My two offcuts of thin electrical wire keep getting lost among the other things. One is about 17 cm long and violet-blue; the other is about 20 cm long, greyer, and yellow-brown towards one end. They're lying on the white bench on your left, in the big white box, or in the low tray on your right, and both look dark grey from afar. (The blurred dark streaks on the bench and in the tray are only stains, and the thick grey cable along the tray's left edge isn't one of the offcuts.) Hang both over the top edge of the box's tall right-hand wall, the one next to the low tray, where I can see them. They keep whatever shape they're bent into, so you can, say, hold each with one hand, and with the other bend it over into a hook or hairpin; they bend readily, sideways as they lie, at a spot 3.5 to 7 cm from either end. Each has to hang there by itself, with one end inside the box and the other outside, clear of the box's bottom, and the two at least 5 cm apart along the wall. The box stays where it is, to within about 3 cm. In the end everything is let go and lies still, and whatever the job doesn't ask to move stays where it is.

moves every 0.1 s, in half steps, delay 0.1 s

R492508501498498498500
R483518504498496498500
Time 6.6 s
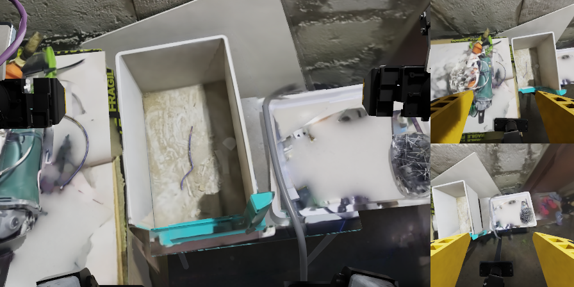C570 R571639322500586550600501499093 L434643322499589546600501500093

R465538508495492493494
R450550512495490491494
R460536511499494490500
R464532514502496488495
R464532516504498486495
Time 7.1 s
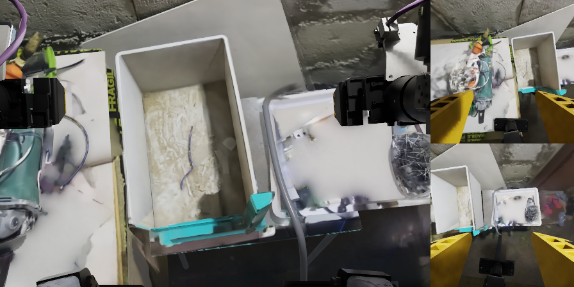C570 R563650323497591542600499508087 L434643322499589546600501500093

R452544516502494486500
R450548516500494488494
R451548520500496488494
R451552524500498488500
R448560526497500490494
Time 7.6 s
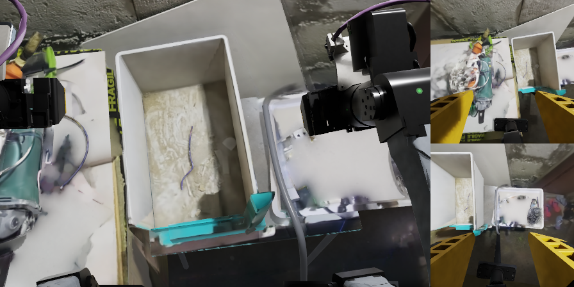C570 R550661325499592538598493519078 L434643322499589546600501500093

R448566526495500489494
R450562526495500489500
R448562526495500491494
R447564523495502491494
R447564521495502491500
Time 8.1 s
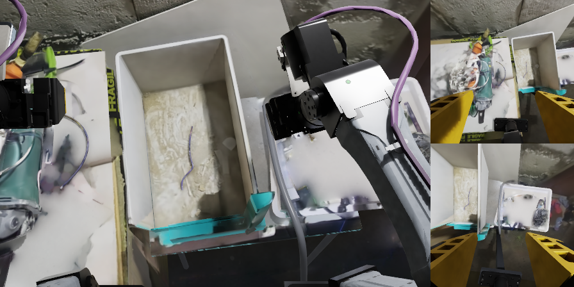C570 R539673328502595533596490524069 L434643322499589546600501500093

R447566519495504491494
R447566519495504493494
R447568519495504493500
R447570517495506493494
R447572517493506493494
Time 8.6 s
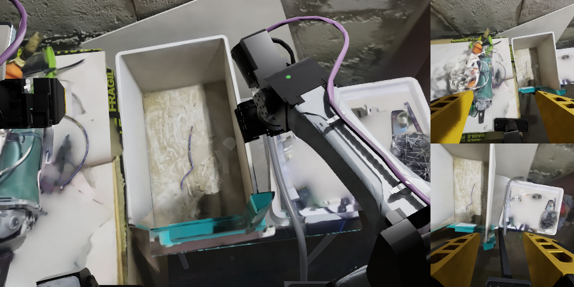C570 R527686331504596526596489527061 L434643322499589546600501500093

R447570517495508493500
R466544516499506494500
R461538519501508496493
R457536525501508496493
R444552527499508496500
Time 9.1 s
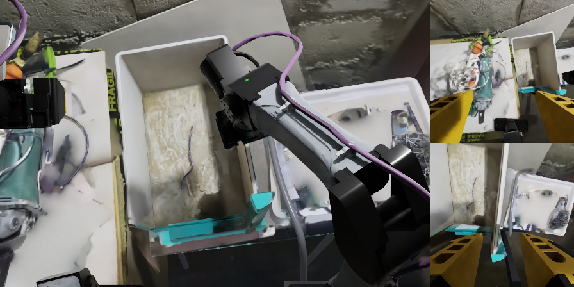C570 R517701332507598519596488527050 L434643322499589546600501500093

R459540521499506496500
R460538517498508498494
R455538520498508498494
R441552523496508498500
R454544514496506498500
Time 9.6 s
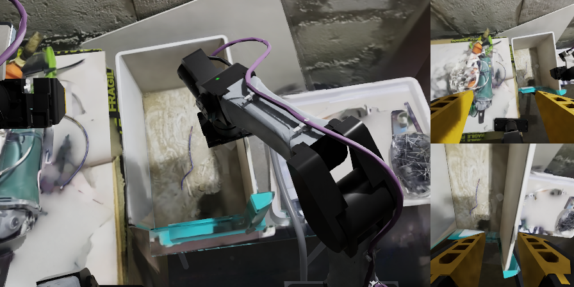C570 R509710335508598516596488525045 L434643322499589546600501500093

R457546509496508498494
R452546512494510497494
R439558516492510499500
R455546506492508497500
R460548499490508497500
